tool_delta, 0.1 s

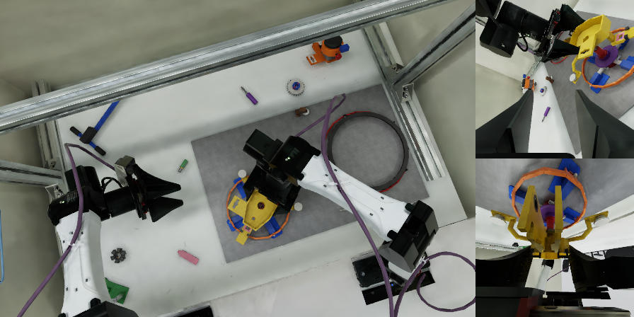R 64 828 46, -13 96 -24, 86 -1 -51, 70. L -144 746 60, 87 32 37, -4 80 -61, 50. Camera 956, 0 98 19, 100 0 0

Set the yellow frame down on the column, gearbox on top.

R506496509501500499459 L500500500500500500499
